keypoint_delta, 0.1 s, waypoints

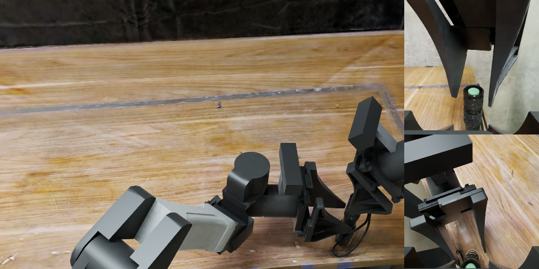R 263 645 482, -60 76 24, 40 3 92, 47. L 245 700 484, 100 1 -2, -2 -2 -100, 50. Camera 769, 0 71 70, 100 1 0

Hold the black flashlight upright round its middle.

R496503496502502503508500510 L512503499502502503500502503
